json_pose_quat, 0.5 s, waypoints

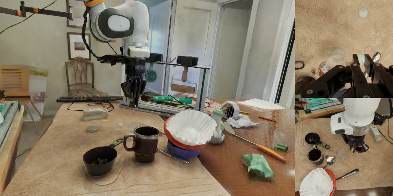R 479 -30 113, 2 -1 -100, 84 54 1, 17. Camera 209 -652 295, 45 86 -22, 89 -45 7
{"arm": {"position": [0.479, -0.030, 0.113], "rotation": [0.014, 0.479, 0.878, -0.001], "gripper": 0.017}}

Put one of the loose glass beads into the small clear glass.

{"arm": {"position": [0.460, -0.073, 0.109], "rotation": [-0.002, 0.465, 0.885, 0.001], "gripper": 0.000}}
